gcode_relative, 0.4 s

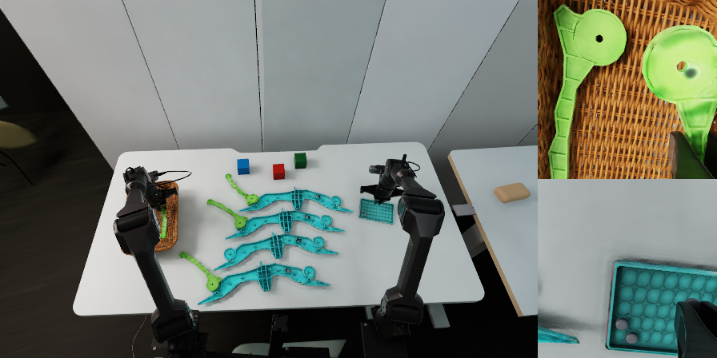R 425 -395 46, 0 0 -100, -19 -98 0, 9. L 440 440 74, 3 -6 -100, 28 -96 7, 14. Camera -147 49 1095, 56 -2 -83, -6 -100 -2

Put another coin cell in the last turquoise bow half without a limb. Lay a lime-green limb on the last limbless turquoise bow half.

T1 G91 G1 X-4.3 Y41.4 Z0.2 A-0.1 B0.4 C9.5 S0.0
T2 G91 G1 X-9.5 Y-23.8 Z18.2 A0.6 B0.0 C-13.9 S0.0
